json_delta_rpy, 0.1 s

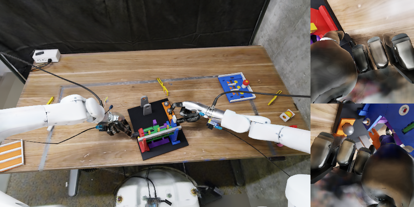R 468 -82 94, -20 84 -51, -98 -21 4, 19, tips -16 -151 237, -16 -179 239, 3 -143 142, 23 -147 143, 40 -148 124. L 422 109 36, -57 -47 -67, 65 24 -72, 15, tips -40 154 229, -41 179 230, -19 151 138, 1 153 133, 18 163 120. Camera 34 36 875, 55 -5 -83, -10 -100 0

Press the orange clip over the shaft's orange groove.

{"right": {"position": {"x": 0.0, "y": -0.1, "z": 0.7}, "grip": 0.00}, "left": {"grip": 0.00}}
